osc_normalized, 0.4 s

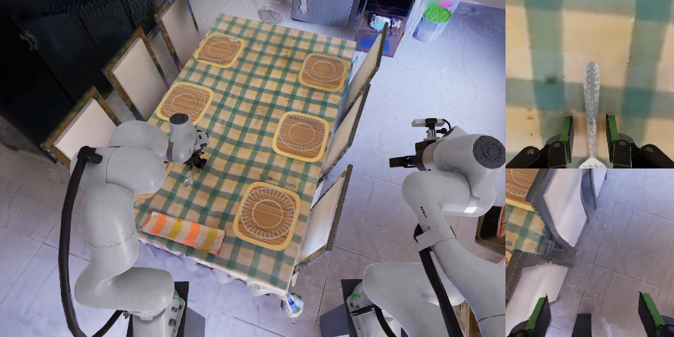R 349 -440 400, 48 0 -88, 3 -100 2, 88. L 571 305 12, -2 0 -100, -35 -94 1, 36. Camera -150 35 1225, 51 0 -86, -1 -100 -1

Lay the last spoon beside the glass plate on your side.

[0.000, 0.000, 0.000, 0.000, 0.000, 0.000, -1.00, -0.004, 0.000, 0.034, 0.001, -0.005, -0.005, 0.99]
